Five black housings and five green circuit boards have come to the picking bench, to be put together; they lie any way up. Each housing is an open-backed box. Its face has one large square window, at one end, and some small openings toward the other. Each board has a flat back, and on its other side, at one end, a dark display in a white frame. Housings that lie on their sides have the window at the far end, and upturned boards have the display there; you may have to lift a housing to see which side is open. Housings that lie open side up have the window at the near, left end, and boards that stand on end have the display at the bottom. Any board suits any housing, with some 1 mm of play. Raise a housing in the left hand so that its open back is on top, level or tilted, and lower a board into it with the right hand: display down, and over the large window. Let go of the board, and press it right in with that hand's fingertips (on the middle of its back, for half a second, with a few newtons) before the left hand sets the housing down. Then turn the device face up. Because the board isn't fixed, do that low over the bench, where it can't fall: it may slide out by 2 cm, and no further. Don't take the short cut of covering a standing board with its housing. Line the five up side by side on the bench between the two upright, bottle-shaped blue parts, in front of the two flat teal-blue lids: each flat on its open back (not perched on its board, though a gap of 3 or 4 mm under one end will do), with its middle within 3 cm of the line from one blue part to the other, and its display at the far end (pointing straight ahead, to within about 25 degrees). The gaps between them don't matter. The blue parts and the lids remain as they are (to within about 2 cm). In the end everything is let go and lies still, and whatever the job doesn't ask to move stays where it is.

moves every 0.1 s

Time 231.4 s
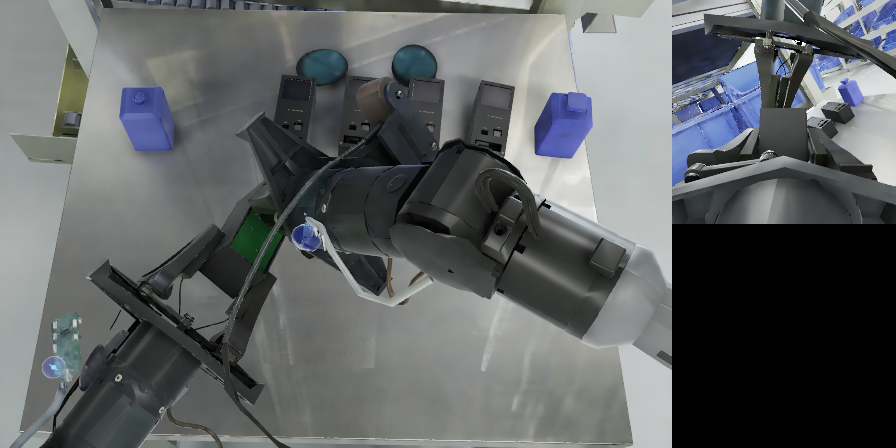C565 R489634317447576538443435551002 L484638308556502583570552452040

R529479503502498497507 L505506507497499505490
R542482515507497494512 L504512520493496511490
R552488526512497491507 L500520531490492517490
R561496536517496488517 L496530541486491522490
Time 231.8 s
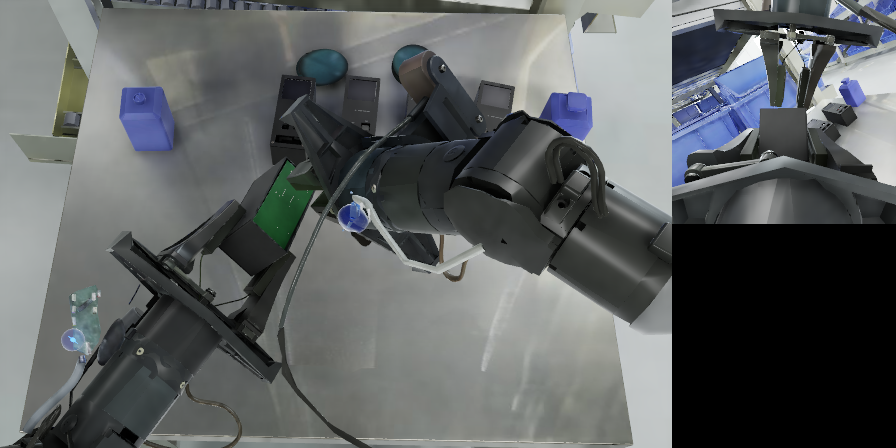C565 R501632321452578540437437545017 L488635313554507584567556452040

R566502540519495485512 L494535545483492523490
R570505539519494483517 L490535549480494523490
R572506537519494482512 L488533549479496521490
R574507530517494480517 L484531549479500519490
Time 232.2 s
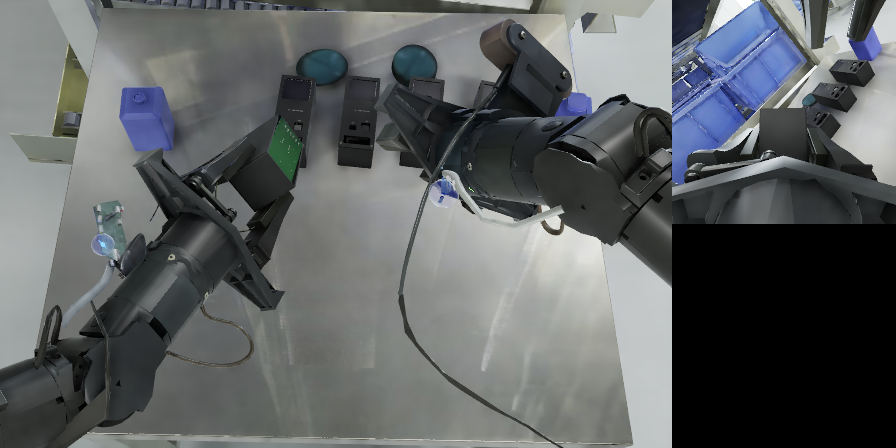C565 R522638332464579549422445531040 L487640331544530584555565448040

R575509526516494480512 L481530548478502516490
R577510519515494478515 L479529544479506514490
R578511516514493477510 L480527539480510512490
R578510508512493476505 L481526532483514511490
